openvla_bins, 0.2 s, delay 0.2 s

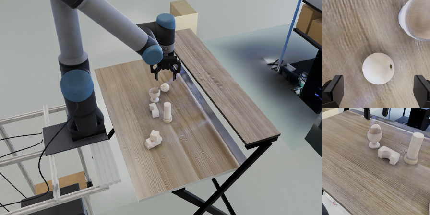R 19 -138 1408, 0 72 69, -100 0 0, 68. Camera 954, 0 -72 -69

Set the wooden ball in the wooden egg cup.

128 140 140 128 128 128 204
